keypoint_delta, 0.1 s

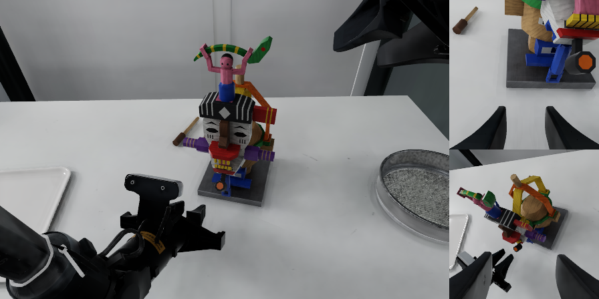R 141 118 297, -43 66 62, 90 40 19, 50. L -64 415 332, 31 44 85, 95 -9 -30, 32. Camera 470, -1 65 76, 100 1 0

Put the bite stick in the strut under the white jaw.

R500500500504502501496498499 L471490524497512497487519492
